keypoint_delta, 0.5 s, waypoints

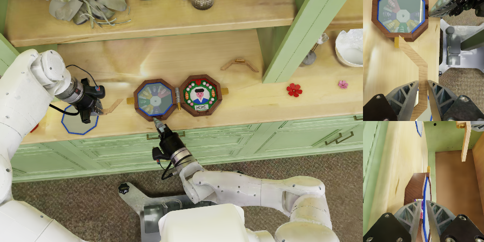R -90 1002 370, -54 14 83, -2 -99 16, 11. L -278 906 371, 26 97 3, 13 0 -99, 14. Camera 1233, 0 94 34, 100 0 0

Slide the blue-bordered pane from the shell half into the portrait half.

R498500513501504500500495501 L500500500499499514502499487
